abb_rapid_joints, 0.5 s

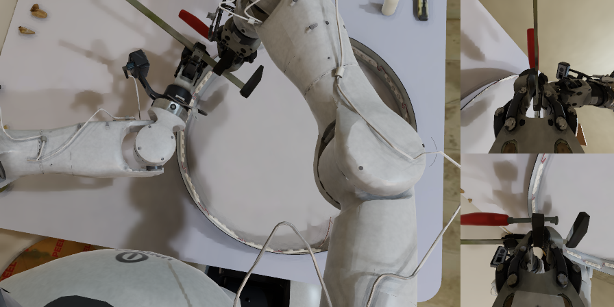R joints -5 -85 14 -37 26 49 66, 546 21 161, -3 49 -87, -41 -80 -44, 21. L joints 17 -58 16 -97 -55 2 63, 552 80 186, 98 -18 -13, 2 -49 87, 2. Camera 174 -185 845, 22 23 -95, 15 -97 -20
T_ROB_R: MoveAbsJ [-4.9,-85.4,13.5,-36.6,26.2,48.7,65.9], vmax, fine, tool0;
T_ROB_R: g_MoveTo 21.0;
T_ROB_L: MoveAbsJ [17.4,-57.9,16.2,-96.8,-55.2,2.1,62.8], vmax, fine, tool0;
T_ROB_L: g_MoveTo 2.3;

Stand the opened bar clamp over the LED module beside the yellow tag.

T_ROB_R: MoveAbsJ [-2.8,-78.5,13.9,-46.1,26.3,51.2,67.7], vmax, fine, tool0;
T_ROB_R: g_MoveTo 31.7;
T_ROB_L: MoveAbsJ [17.4,-57.8,16.3,-96.9,-55.3,2.0,62.8], vmax, fine, tool0;
T_ROB_L: g_MoveTo 0.0;
